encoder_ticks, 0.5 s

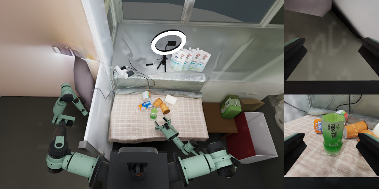R joints 94 -68 -122 -125 -13 44 42, 386 -161 120, 82 48 -30, 50 -86 -1, 74. L joints 35 64 -78 -111 -72 143 -21, 404 449 235, -1 0 -100, -72 -70 1, 75. Camera -117 -8 1368, 51 0 -86, 1 -100 1
3114,1272,660,624,1905,2544,2527,74,2442,2780,1156,790,1224,3679,1807,75

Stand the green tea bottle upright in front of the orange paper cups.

done
